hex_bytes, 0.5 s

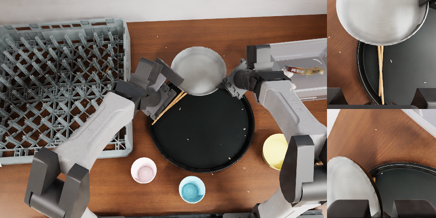R 167 797 384, -23 83 50, 65 51 -56, 5. L -40 792 307, 35 87 34, 70 -1 -71, 34. Camera 902, -2 93 36, 100 2 0

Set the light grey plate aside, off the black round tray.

942629A6B81670C733FFF8008008008017FE8078A5
